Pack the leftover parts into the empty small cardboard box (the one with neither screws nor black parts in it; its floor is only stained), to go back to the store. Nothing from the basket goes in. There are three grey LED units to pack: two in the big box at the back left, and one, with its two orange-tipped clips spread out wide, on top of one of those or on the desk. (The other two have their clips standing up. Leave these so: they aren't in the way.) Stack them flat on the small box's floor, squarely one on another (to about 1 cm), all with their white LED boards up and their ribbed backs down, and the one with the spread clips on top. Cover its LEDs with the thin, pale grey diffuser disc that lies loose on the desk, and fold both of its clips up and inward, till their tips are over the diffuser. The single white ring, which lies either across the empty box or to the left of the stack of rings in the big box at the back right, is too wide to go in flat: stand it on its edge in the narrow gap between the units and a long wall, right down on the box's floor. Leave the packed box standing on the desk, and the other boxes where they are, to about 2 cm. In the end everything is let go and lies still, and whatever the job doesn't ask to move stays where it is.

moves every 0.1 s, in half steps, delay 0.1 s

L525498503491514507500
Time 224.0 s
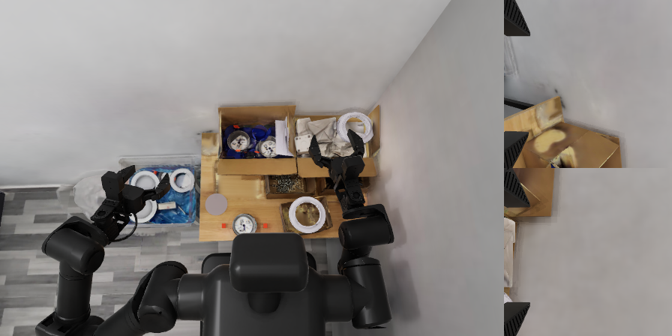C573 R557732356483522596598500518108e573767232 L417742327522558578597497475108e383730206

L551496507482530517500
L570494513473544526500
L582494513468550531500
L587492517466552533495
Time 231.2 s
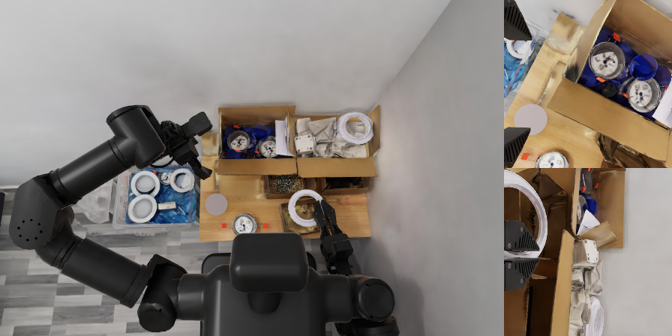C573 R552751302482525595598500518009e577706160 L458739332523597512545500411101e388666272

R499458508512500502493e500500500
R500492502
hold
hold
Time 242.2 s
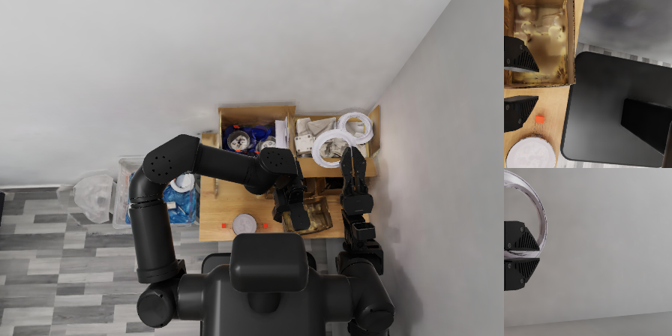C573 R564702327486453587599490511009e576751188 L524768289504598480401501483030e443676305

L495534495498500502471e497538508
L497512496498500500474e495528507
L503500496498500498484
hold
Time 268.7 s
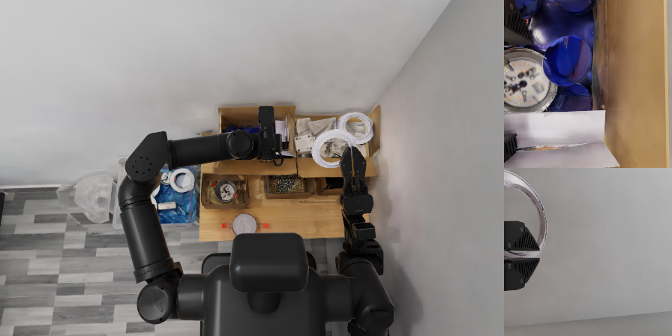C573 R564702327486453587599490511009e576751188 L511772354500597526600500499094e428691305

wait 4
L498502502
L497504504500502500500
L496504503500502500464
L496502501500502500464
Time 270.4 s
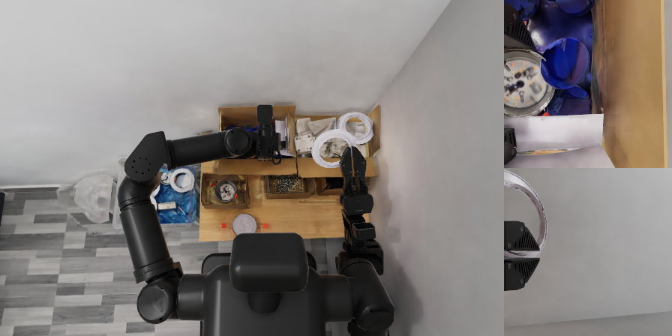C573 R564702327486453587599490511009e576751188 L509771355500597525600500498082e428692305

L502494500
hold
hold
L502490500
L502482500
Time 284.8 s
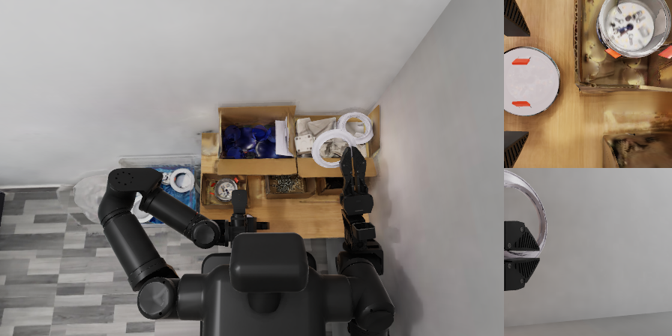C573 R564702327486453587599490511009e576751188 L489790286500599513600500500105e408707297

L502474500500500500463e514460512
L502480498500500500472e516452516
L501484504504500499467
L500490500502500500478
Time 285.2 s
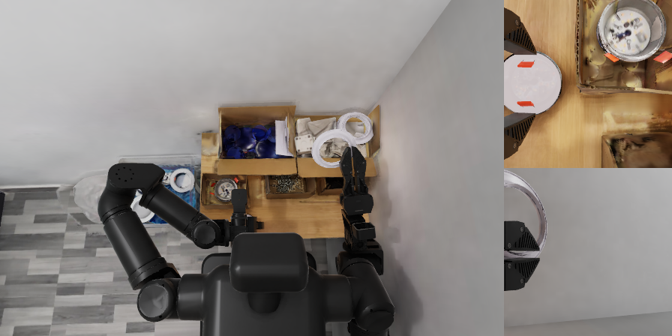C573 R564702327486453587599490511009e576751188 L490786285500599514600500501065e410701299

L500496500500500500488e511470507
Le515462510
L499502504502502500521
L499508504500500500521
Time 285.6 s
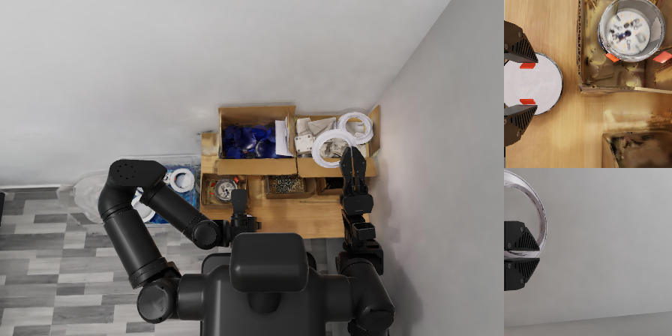C573 R564702327486453587599490511009e576751188 L490785285500599514600500500056e412697300

L498518502500500500538
L499526504500500500528e517490508
L498536498500500502519e526494513
L496538501500498502507
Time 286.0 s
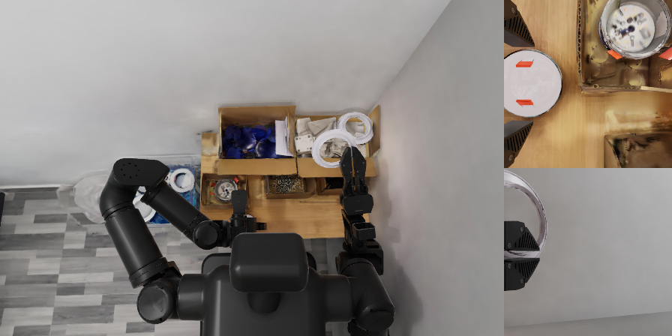C573 R564702327486453587599490511009e576751188 L490790286501599514600499500095e414697301

L497536496
L498528498
L500514500500500500469
L498506500500500500469
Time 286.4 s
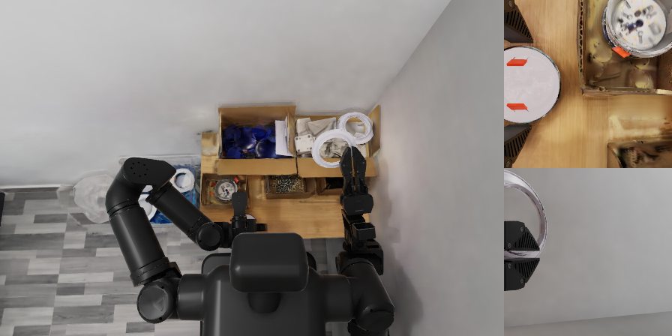C573 R564702327486453587599490511009e576751188 L490795285500599513600500500092e416698302

L500502502502500500475
L500502502500500500480e506494503
L498502500500500502480
L498502500500500502480
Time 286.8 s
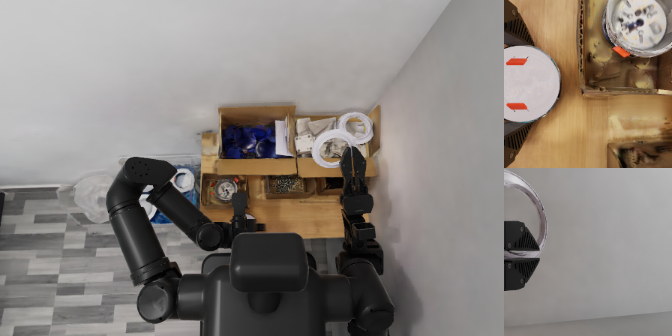C573 R564702327486453587599490511009e576751188 L490795285500599514600500500087e417698302

L498498500
L498496500
L500490500
L502486502
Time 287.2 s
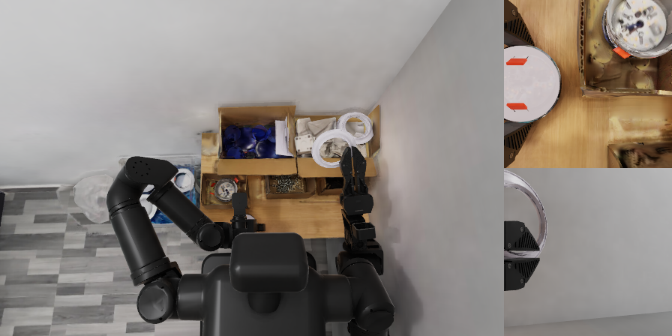C573 R564702327486453587599490511009e576751188 L489794285499599514600501501087e417697302

L502490502
L500496502
hold
hold
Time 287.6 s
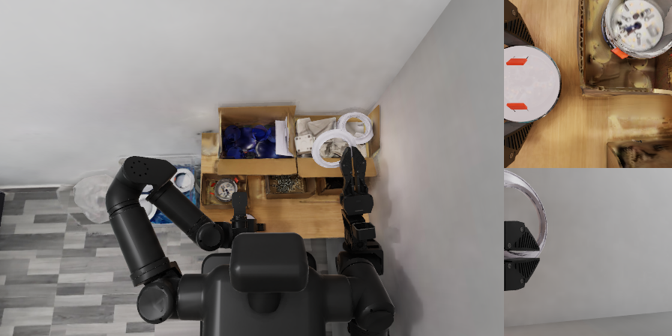C573 R564702327486453587599490511009e576751188 L490793285500599514600500501087e417696302

L500492500
L500484500
L502474502
L502470502
L504464503
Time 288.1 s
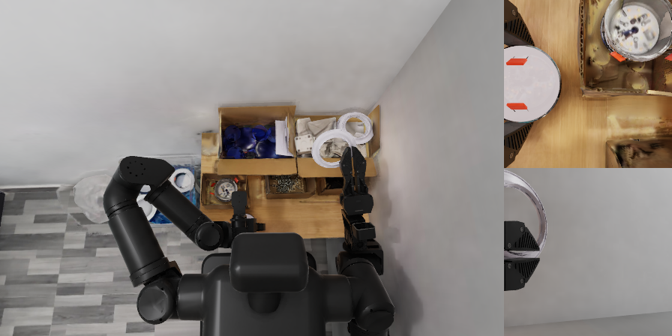C573 R564702327486453587599490511009e576751188 L489790285499599513600501501087e416695301

L502460502
L504446503e487460492
L503434504e482458488
L505406509
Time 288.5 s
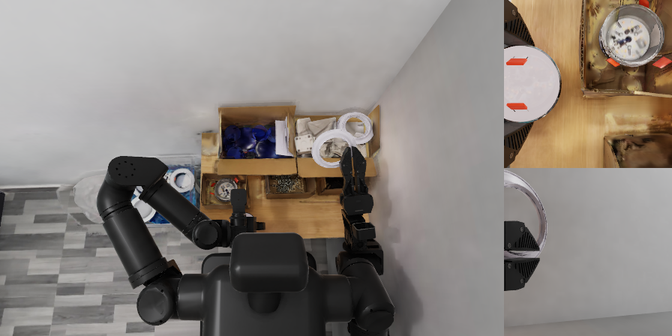C573 R564702327486453587599490511009e576751188 L489781284499599513600501501087e413690300

L503388510
L491394538503502496490
L472410562505502495490
L447448590503500496490
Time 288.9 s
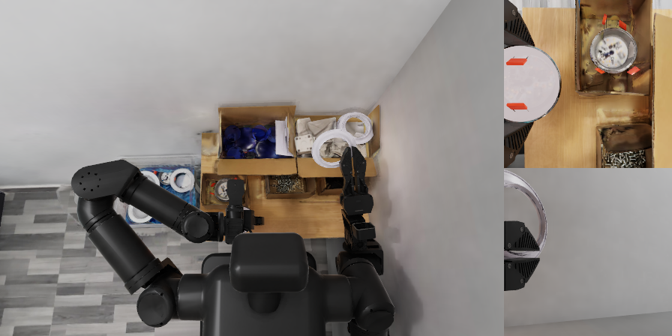C573 R564702327486453587599490511009e576751188 L485760289499599512600501499087e400683291

L437480601e415514423
L435508600502498500490
L439522589
L465546553
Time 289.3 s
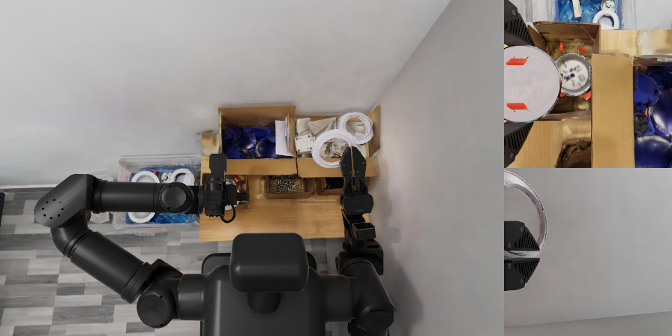C573 R564702327486453587599490511009e576751188 L473759308500599515600500496087e387685279

L485564524
L498548512
L499520524e512490513
L501514526e511486511
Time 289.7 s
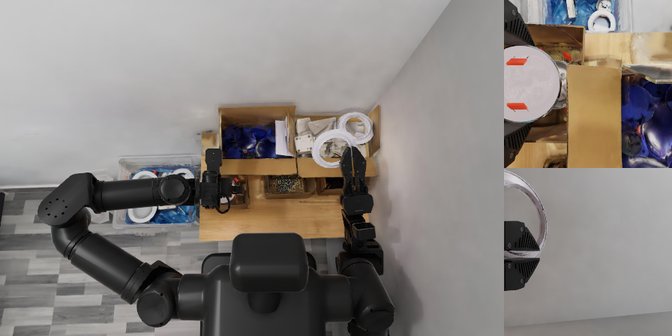C573 R564702327486453587599490511009e576751188 L472768313501599514600500497087e386688279

L498520518
L498534512
L500542512
L499546510
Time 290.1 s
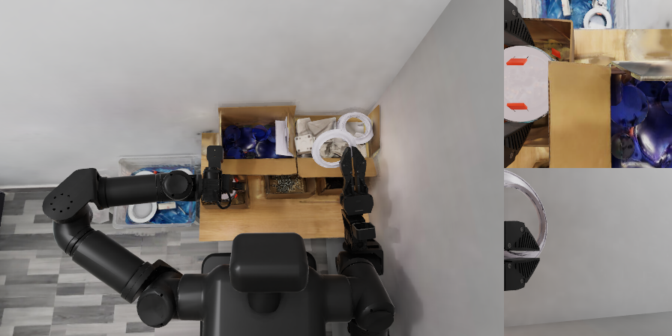C573 R564702327486453587599490511009e576751188 L472774316500599515600500497087e388688281

L499546510
L497538508
L497528506
L499514504
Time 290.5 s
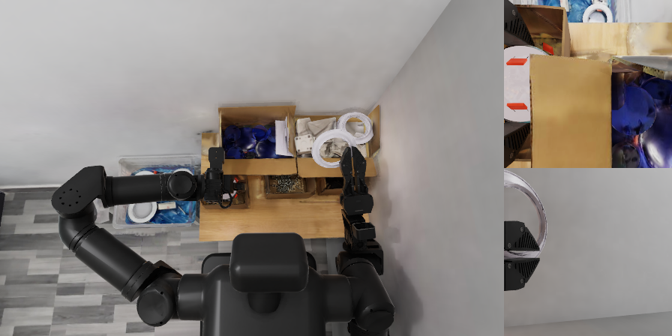C573 R564702327486453587599490511009e576751188 L472781318500599514600500497087e389690283

L500506502
hold
hold
L500502502500500500514
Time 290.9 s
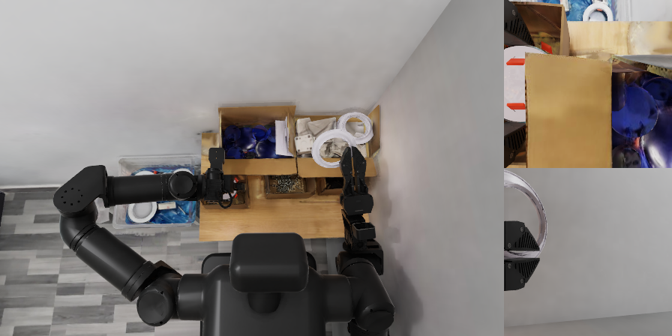C573 R564702327486453587599490511009e576751188 L472781318500599514600500498087e390691283

L500502502500500500505
hold
hold
hold
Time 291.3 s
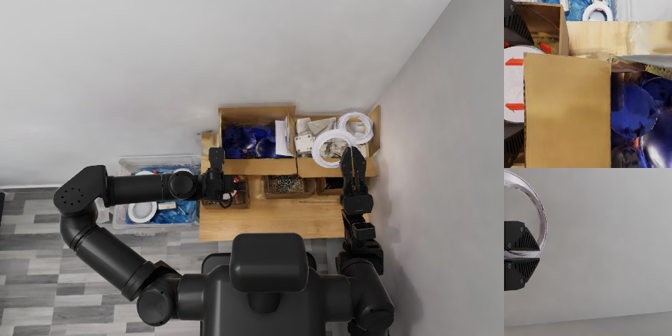C573 R564702327486453587599490511009e576751188 L472781318500599514600500498091e389690283

hold
L499476496
L499452492
L502422484502502498500
L502406471
L531398488510514481494
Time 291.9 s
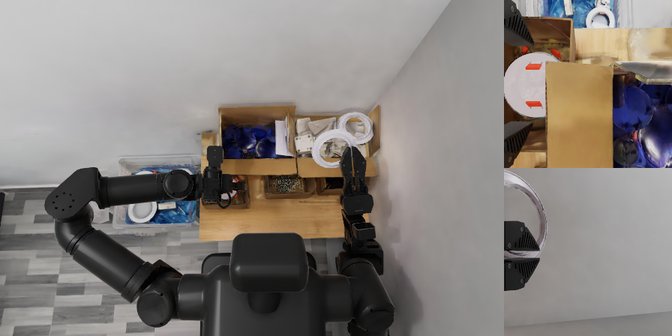C573 R564702327486453587599490511009e576751188 L471769314500599513600500498091e387687279

L557396506517524461494
L572400523520530451488
L581404530523534446491
L579408536523534444486
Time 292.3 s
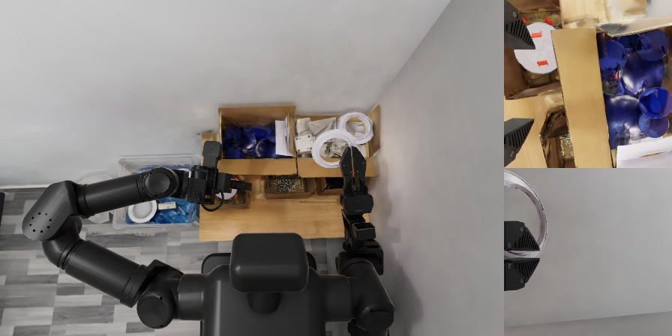C573 R564702327486453587599490511009e576751188 L485751315532593520594473477083e382685272

L579408534521534443490
L577410534521532445486
L577410534521532445490
L581412532519534445486
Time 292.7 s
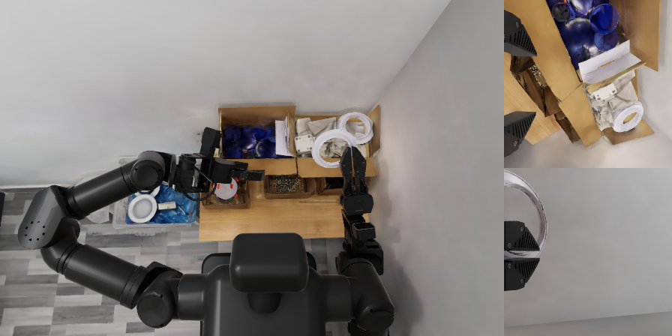C573 R564702327486453587599490511009e576751188 L502732322572567520566445449068e380687270

L581414532519536445490
L579414532519534445487
L577416532519532445491
L564432526516526455490
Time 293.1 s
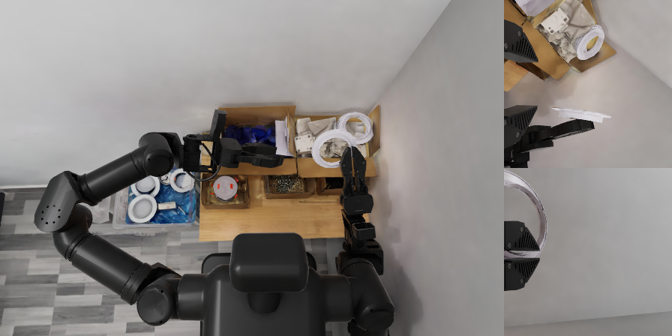C573 R564702327486453587599490511009e576751188 L521711327597525501518436425052e387691280

L552448523511520464493
L526470517506510481495
L507492509
L499496504
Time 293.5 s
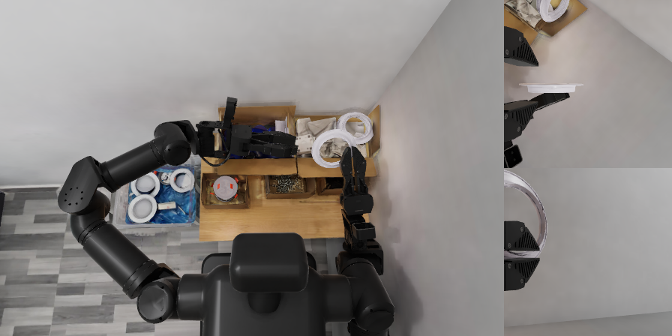C573 R564702327486453587599490511009e576751188 L528704330599510493501438422045e394694287

hold
hold
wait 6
L526502497500500500489
L552506493500500500489
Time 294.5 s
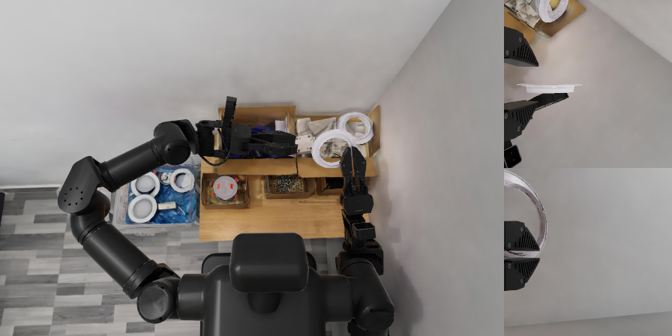C573 R564702327486453587599490511009e576751188 L529704331599511494502438421042e395694288

L559506488500502500483
L549506491500500500488
L534504497500500500487
L526504497498500498492
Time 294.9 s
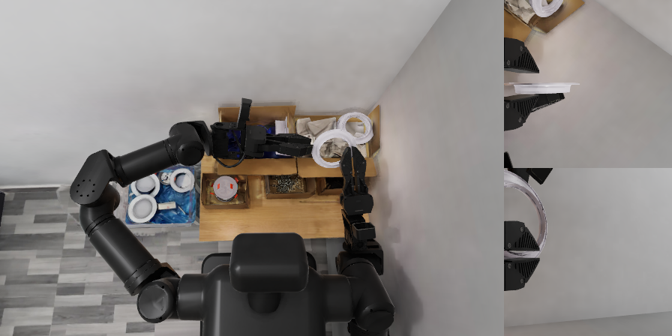C573 R564702327486453587599490511009e576751188 L539705329599511494502439421025e400694292

L512504500498500498475
L504504499500500500478
L500502500500500500486
hold
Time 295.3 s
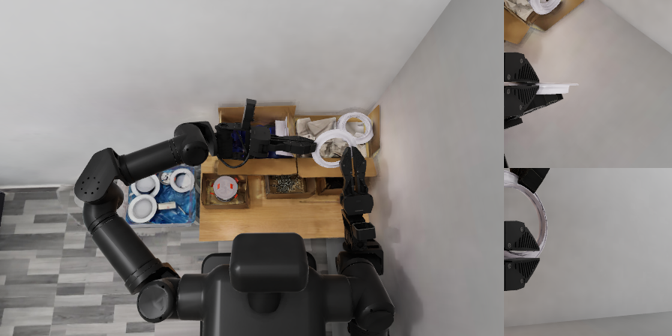C573 R564702327486453587599490511009e576751188 L541705329599510494501438422003e401695294

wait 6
R500500500500500500523
R500500500500500500523
R500500500500500500519
R500500500500500500508
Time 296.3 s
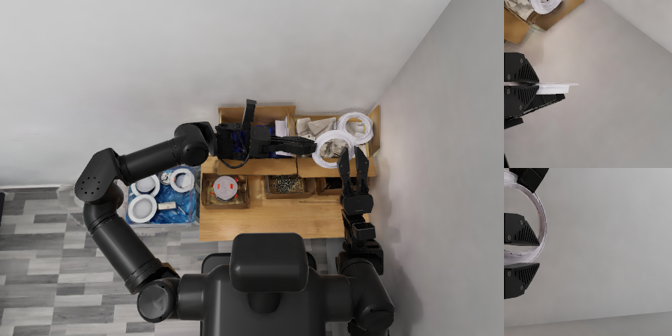C573 R564702327486453587599490511028e576751188 L541705329599510494501438422003e401695294

hold
hold
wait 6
L500510514
L498522529
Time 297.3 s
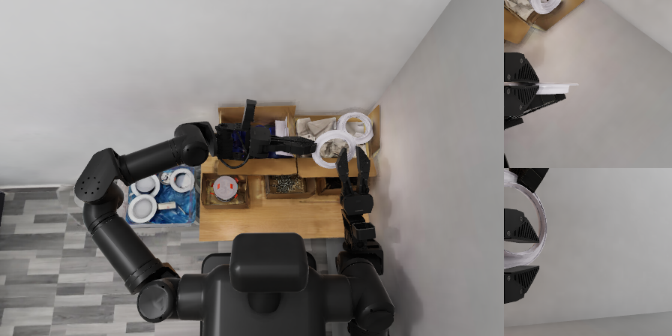C573 R564702327486453587599490511030e576751188 L541705329599510493501438421003e401695293

L468522533
L437514529
L414512518504506514497
L409516502506516527497
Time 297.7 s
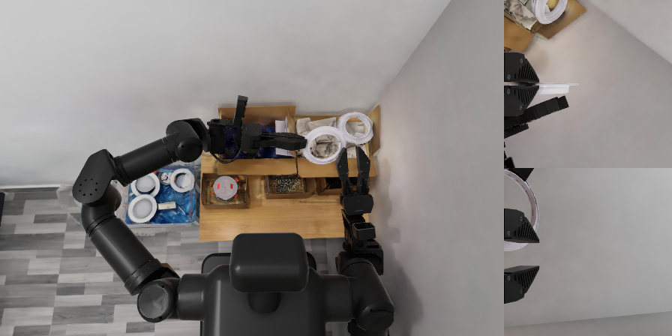C573 R564702327486453587599490511030e576751188 L531710333599514490501438422003e399693292

L416510493509524537497
L423514486510526543497
L429514483512528545497
L429514481510528545497
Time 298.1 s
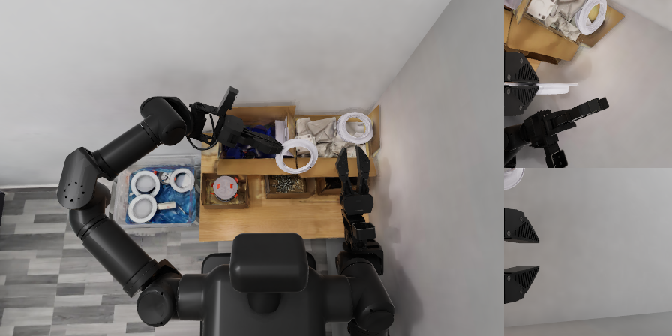C573 R564702327486453587599490511030e576751188 L514715329586542473502443418003e400681290

L431514481510528543497
L431516479510528543497
L431518479510530545497
L430518477510530545497
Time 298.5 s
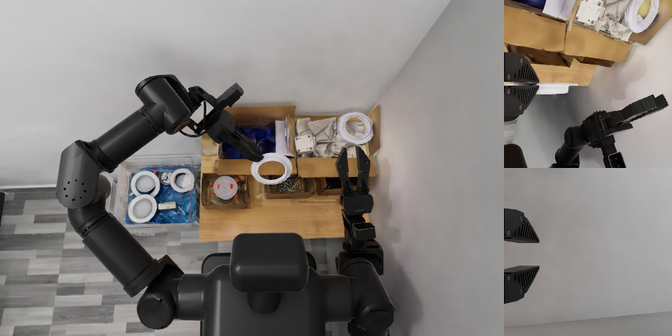C573 R564702327486453587599490511030e576751188 L499719324561569460500449414003e406669290

L430518477510530545497
L428520473508530545497
L428520473508530547497
L428522473510530547497
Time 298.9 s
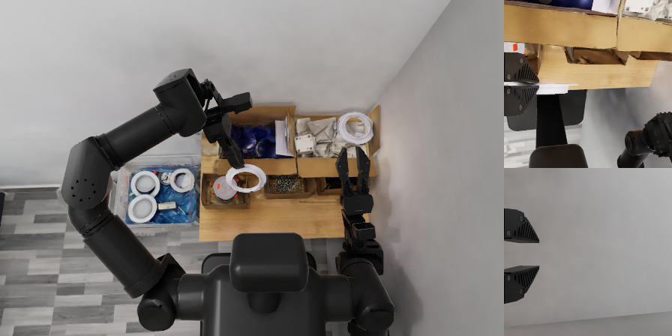C573 R564702327486453587599490511030e576751188 L484723319526586455497454411003e413659289

L435534480510528541497
L440546486507526535497
L466560499503514522497
L491566509499504508497
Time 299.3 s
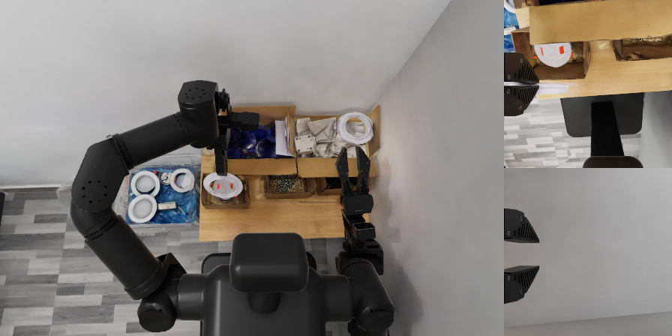C573 R564702327486453587599490511030e576751188 L473731317497591458493458409003e418654289

L499562510
L499554506
L501528504
L500510500
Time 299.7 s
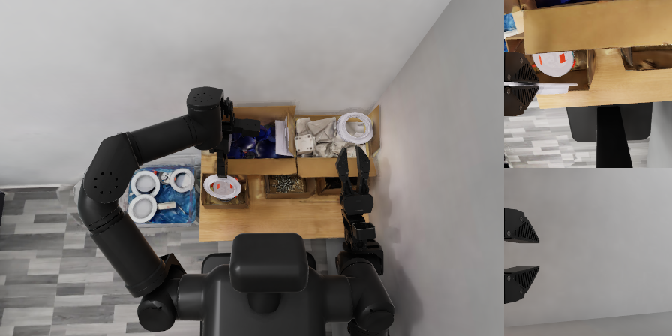C573 R564702327486453587599490511030e576751188 L473741318496590457493457410003e420657292

hold
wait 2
L502510498
L501522496
L501526492
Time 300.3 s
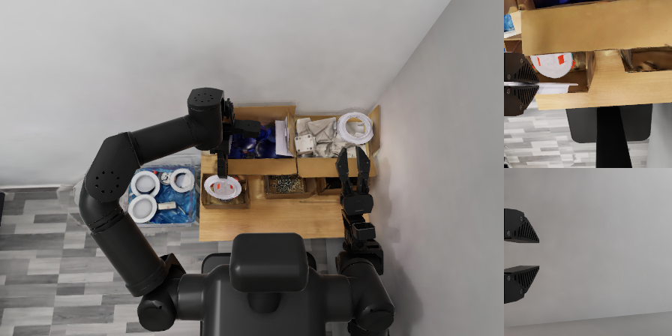C573 R564702327486453587599490511030e576751188 L473743318496591458493458410003e420658293

L499524494
L497522496
L497522496
L499520496
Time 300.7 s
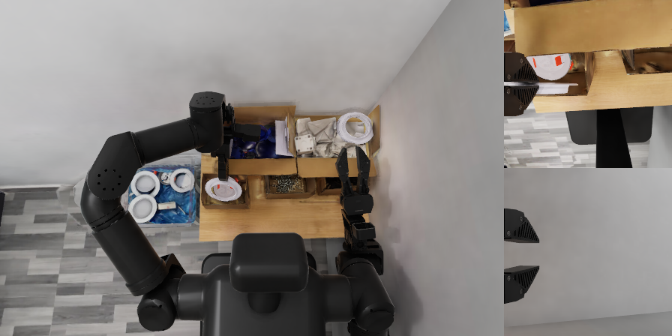C573 R564702327486453587599490511030e576751188 L473748317496591458493458410003e419660293

L499516496
L499508494504500499497
L499502492506500499497
L499496490510500499497
